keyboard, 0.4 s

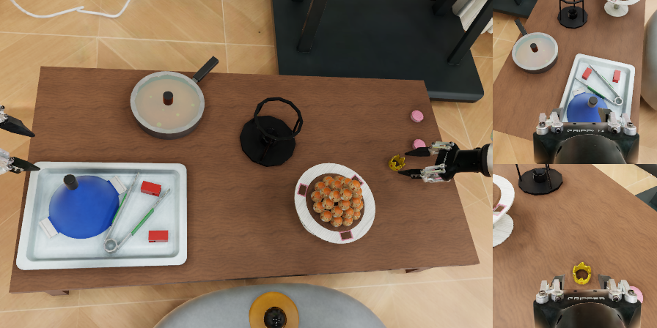R 535 817 410, -54 79 29, 46 -1 89, 55. L -231 628 284, 47 87 16, 32 0 -95, 60. Camera 1068, 16 90 41, 98 -18 0

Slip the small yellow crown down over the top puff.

R> a7 f9 w4
